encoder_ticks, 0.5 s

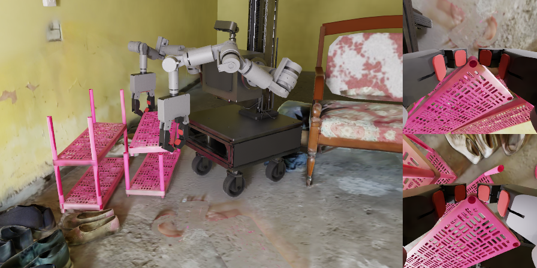R joints -16 9 38 -112 92 110 108, 301 -554 343, 4 -4 -100, -98 -22 -3, 3. L joints -35 104 50 -54 25 -75 36, 422 85 345, 1 -1 -100, 98 19 1, 3. Camera 1239 1547 1042, -52 -78 -34, -83 56 0
1862,2152,2479,770,3098,3298,3272,3,1644,3226,2621,1433,2335,1194,2452,3

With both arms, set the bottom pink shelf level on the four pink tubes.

1936,2106,2386,783,3108,3277,3235,0,1657,3266,2619,1480,2323,1186,2461,0
